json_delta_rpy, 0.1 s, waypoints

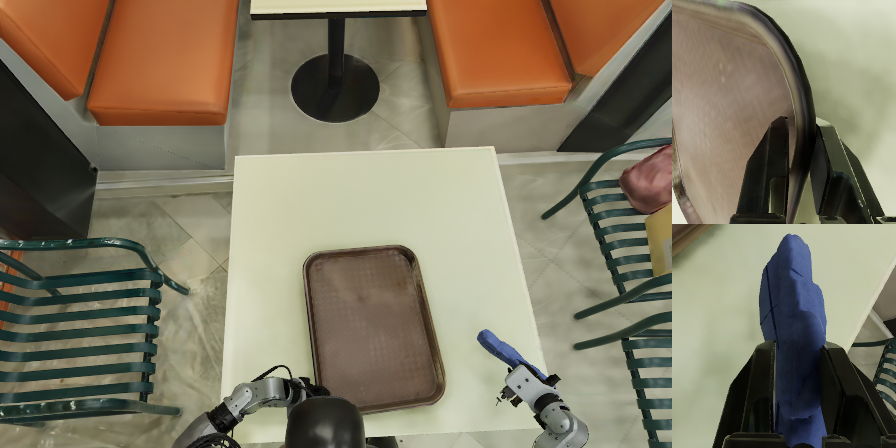R 202 -398 159, 72 18 -67, 58 -68 44, 19. L 152 21 46, 2 -64 -77, -25 74 -62, 10. Camera 69 6 1173, 42 -1 -91, 1 -100 1

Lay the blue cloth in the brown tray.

{"right": {"position": {"x": -0.4, "y": 0.4, "z": -0.5}, "grip": 0.00}, "left": {"position": {"x": 3.6, "y": -0.6, "z": -21.7}, "rotation": {"roll": 0.1, "pitch": -4.8, "yaw": -1.0}, "grip": 0.00}}
